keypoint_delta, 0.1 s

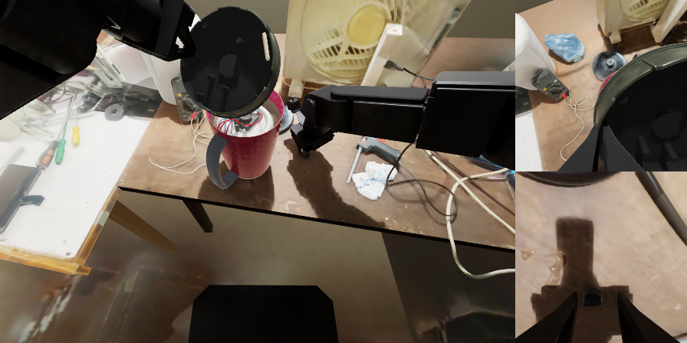R 138 512 375, 0 100 1, 87 0 49, 39. L -107 208 345, 32 77 56, 86 0 -50, 3. Base. Camera 534, 0 86 51, 100 0 0

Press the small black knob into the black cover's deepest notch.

R500504499497500497504501501 L500500500496500502504500498 B500500500
